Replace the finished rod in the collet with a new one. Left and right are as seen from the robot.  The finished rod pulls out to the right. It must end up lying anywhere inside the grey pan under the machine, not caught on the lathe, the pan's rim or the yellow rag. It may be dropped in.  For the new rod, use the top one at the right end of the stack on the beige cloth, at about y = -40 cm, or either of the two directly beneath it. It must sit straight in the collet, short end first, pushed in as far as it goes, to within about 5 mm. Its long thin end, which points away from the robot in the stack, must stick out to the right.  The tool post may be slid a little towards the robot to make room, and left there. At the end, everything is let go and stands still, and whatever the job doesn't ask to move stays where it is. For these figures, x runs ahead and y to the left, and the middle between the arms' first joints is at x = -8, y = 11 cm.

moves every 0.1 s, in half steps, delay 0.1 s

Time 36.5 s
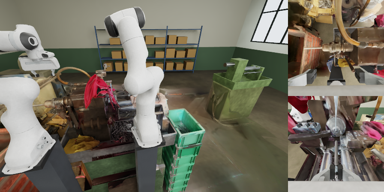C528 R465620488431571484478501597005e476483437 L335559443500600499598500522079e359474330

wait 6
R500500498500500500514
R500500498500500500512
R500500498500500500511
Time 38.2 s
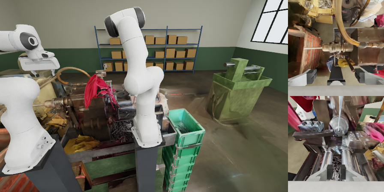C528 R468619489434572478467499594015e476483438 L335559443500600499598500522079e359474330

R577476544500450500500
R568482536500448498500
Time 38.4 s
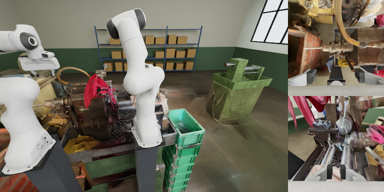C528 R477615494439572466450498586015e477485442 L335559443500600499598500522079e359474330

R568484538501448496500
R571488541498450498500e514532544
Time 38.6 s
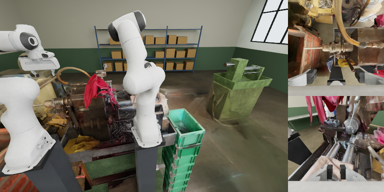C528 R484614498448573456434498575015e477488446 L335559443500600499598500522079e359474330

R574494539498450498500e519534547
R575504542500450498500
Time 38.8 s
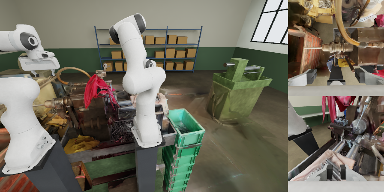C528 R491612502457573447421498561015e478491450 L335559443500600499598500522079e359474330

R571508543500450498500
R569518541498450498500
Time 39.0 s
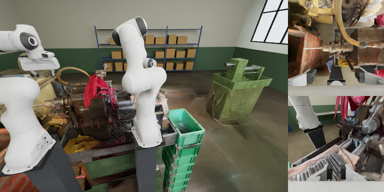C528 R499613506468574441411498545015e479495454 L335559443500600499598500522079e359474330

R573522541500450498500
R575526542500452498500
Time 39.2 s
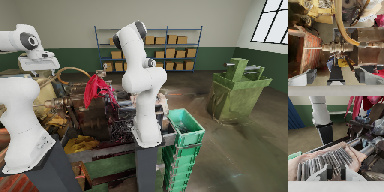C528 R506615510481574436404498527015e479500458 L335559443500600499598500522079e359474330

R573528541501452496500e534530533
R573532543501450496500e545524530
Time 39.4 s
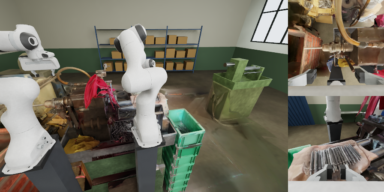C528 R514617514493575434400499509015e480504462 L335559443500600499598500522079e359474330

R573530543502450498500
R546516526500472500500
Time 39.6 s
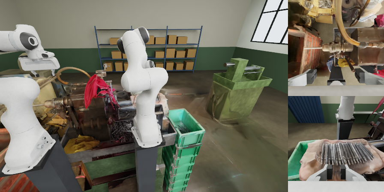C528 R522620519507575435401499489015e483507465 L335559443500600499598500522079e359474330

R509508508500494498500e509504506
R494498501e508494500
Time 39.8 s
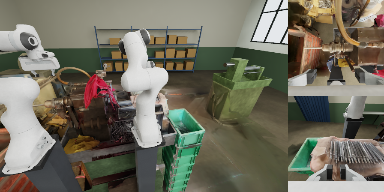C528 R526622521512575435402500482015e485509466 L335559443500600499598500522079e359474330

R502496500
R506502499
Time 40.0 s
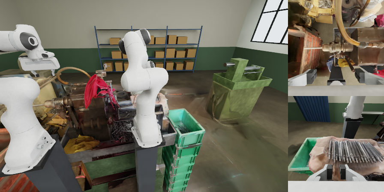C528 R525622521511576436402500482015e485508466 L335559443500600499598500522079e359474330

R502504500
hold
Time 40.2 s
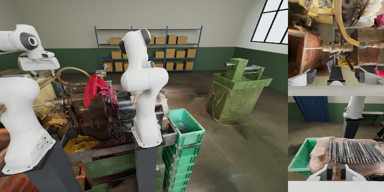C528 R525622521511576436402500482015e486508466 L335559443500600499598500522079e359474330

hold
hold
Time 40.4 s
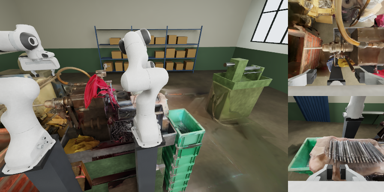C528 R525622521512576436402500482015e486508466 L335559443500600499598500522079e359474330

hold
hold
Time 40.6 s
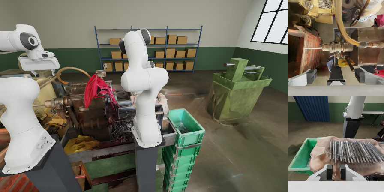C528 R525622521512576436402500482015e486508466 L335559443500600499598500522079e359474330

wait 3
R502508492501500486500
R502514482503502474500
R498522477504500468500e478494489
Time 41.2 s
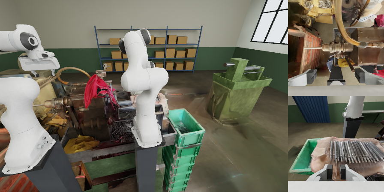C528 R526622520516575436402506483015e484508466 L335559443500600499598500522079e359474330

R500520478504500468500e482494490
R506516481506500471500
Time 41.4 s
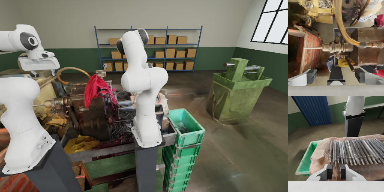C528 R525625518525573437403519484015e482508465 L335559443500600499598500522079e359474330

R507514483505500475500
R500512488504500482500
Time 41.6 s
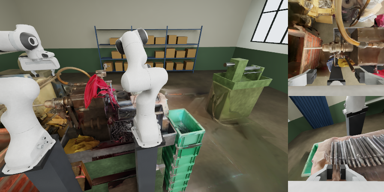C528 R526626516532572438405529485015e480508464 L335559443500600499598500522079e359474330

R501512494502500492500
R509510498
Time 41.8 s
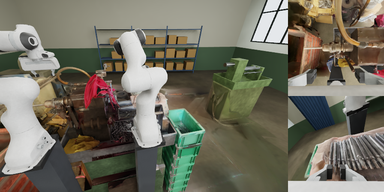C528 R525628515536570438407534484015e478509464 L335559443500600499598500522079e359474330

R511512496
R505516495
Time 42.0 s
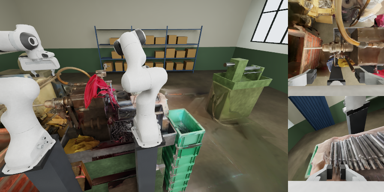C528 R527628514536570438407534485015e478509464 L335559443500600499598500522079e359474330

R502514498
R504512501
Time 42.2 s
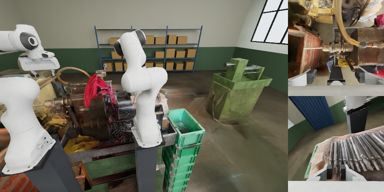C528 R527630514536570438407535485015e478510465 L335559443500600499598500522079e359474330

R504506503500500500485
R500504502500500502485
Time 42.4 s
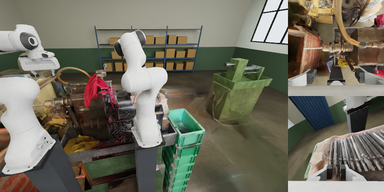C528 R527630514536570438407535485009e478511465 L335559443500600499598500522079e359474330

hold
hold
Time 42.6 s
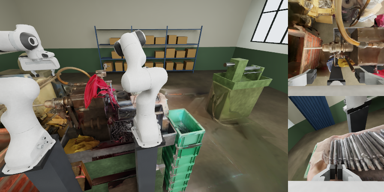C528 R527631514536570438407534485004e478511465 L335559443500600499598500522079e359474330

hold
hold
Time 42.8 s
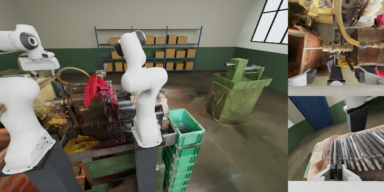C528 R527631514536570438407534485004e478511465 L335559443500600499598500522079e359474330

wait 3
R500482500497498514496
R500462500496498530496
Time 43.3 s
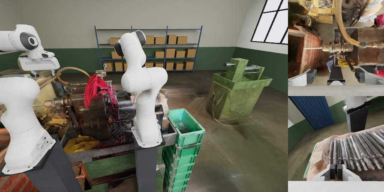C528 R527631514535570438407532484004e478510465 L335559443500600499598500522079e359474330

R496450497493500545496
R493454494492498551496
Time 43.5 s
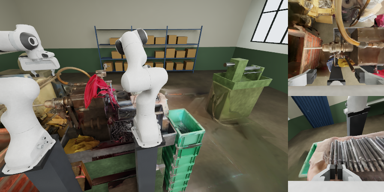C528 R527626514526573437403519482004e482507464 L335559443500600499598500522079e359474330

R469472483494520531496e567464491
R447478477496540509496e549468488
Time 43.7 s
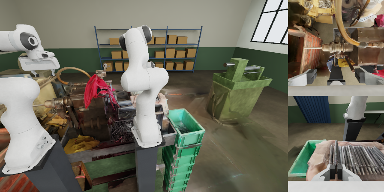C528 R526622513512575434401502485004e489502463 L335559443500600499598500522079e359474330

R434478472498548502496
R433480468500550502496
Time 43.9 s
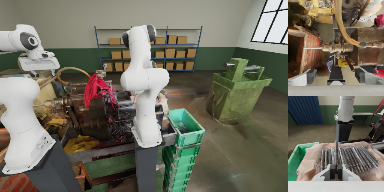C528 R520619511498574433400500502004e493500462 L335559443500600499598500522079e359474330

R429486465500550502496
R429484465498550502496
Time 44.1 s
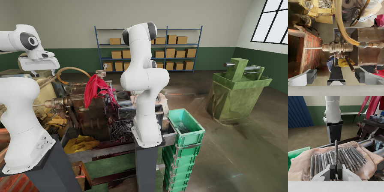C528 R513618508485573434402499521004e494496460 L335559443500600499598500522079e359474330

R431486468498552500496
R431492468500552500496
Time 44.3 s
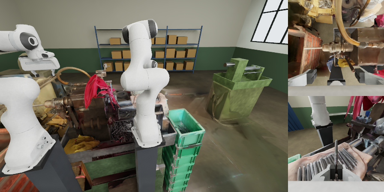C528 R505616505472572437408499540004e494493457 L335559443500600499598500522079e359474330

R429500465500550500496
R426502463500550500496
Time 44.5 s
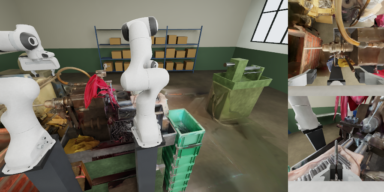C528 R498615502460572443418499557004e495490453 L335559443500600499598500522079e359474330

R424506464500550500496e508466461
R424510464500552500496e508468463
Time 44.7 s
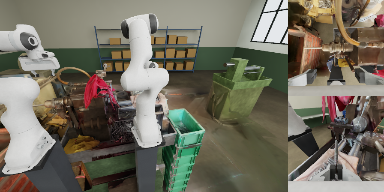C528 R490616498450572452430499571004e495486450 L335559443500600499598500522079e359474330

R428514465498552502496
R428516465500550502496
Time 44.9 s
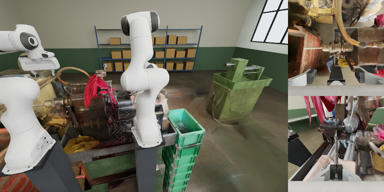C528 R483617495441571462445500584004e495483446 L335559443500600499598500522079e359474330

R425516467500548500496
R425514467498548498496
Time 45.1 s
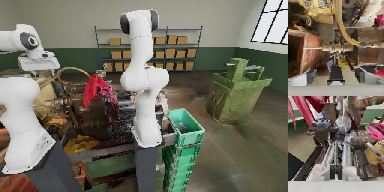C528 R475619492434570473462500593004e494482444 L335559443500600499598500522079e359474330

R438506473500526498496
R449502481
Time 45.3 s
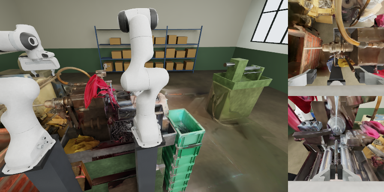C528 R468620489431570483476500597004e492480441 L335559443500600499598500522079e359474330

R474498497
R494500499
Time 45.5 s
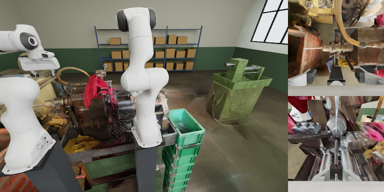C528 R463620488431571484477500597004e491480440 L335559443500600499598500522079e359474330

R504500499
hold
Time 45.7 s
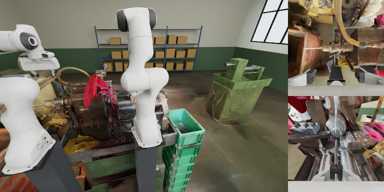C528 R463620488431571484477500597004e491480440 L335559443500600499598500522079e359474330

R499500496
R499500496
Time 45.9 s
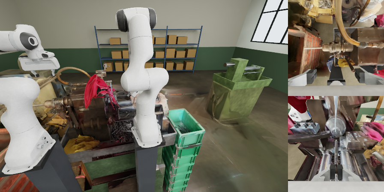C528 R463620488431571484477500597004e491480440 L335559443500600499598500522079e359474330

hold
hold
hold
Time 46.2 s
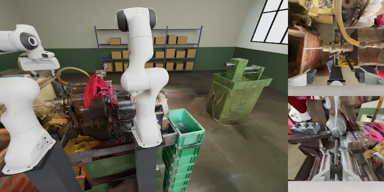C528 R463620487431571484477500597004e491480440 L335559443500600499598500522079e359474330

hold
R473498494
R449498490
R451500490
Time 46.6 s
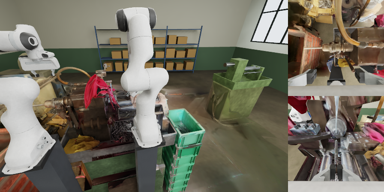C528 R460620487431570484477500597004e490480439 L335559443500600499598500522079e359474330

R465502493
R476500497
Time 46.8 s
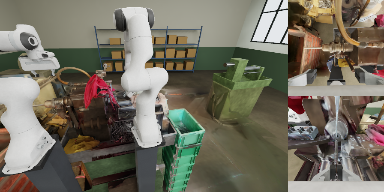C528 R454620485432571483476500597004e488479438 L335559443500600499598500522079e359474330

R475500495
R475502495
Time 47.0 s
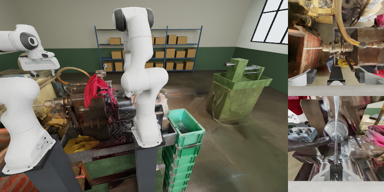C528 R452620485431571484477500597004e487479438 L335559443500600499598500522079e359474330

R480502498
R484500499
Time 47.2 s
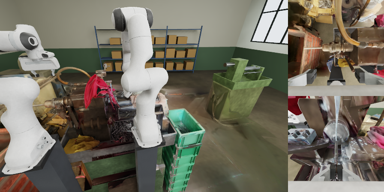C528 R449620484431571484477500597004e486479438 L335559443500600499598500522079e359474330

R490500500
R490502500
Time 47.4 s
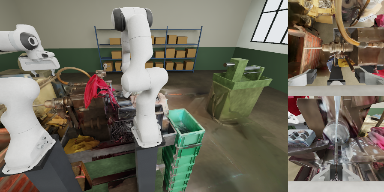C528 R448620484431571484477500597004e486479438 L335559443500600499598500522079e359474330

R488502500
R486500499
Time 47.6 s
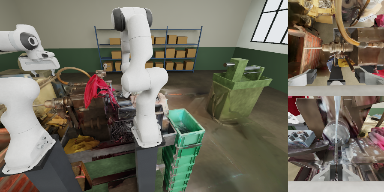C528 R447620484431571484477500597004e486479438 L335559443500600499598500522079e359474330

R488502500
R490502500
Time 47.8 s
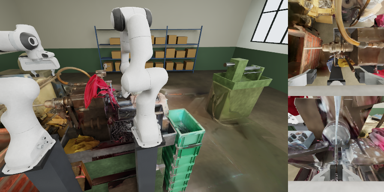C528 R446620483431571484477500597004e485479437 L335559443500600499598500522079e359474330

R496502501
hold
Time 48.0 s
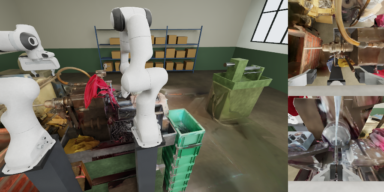C528 R445620483431571484477500597004e485479437 L335559443500600499598500522079e359474330

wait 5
R488500498
R476498495
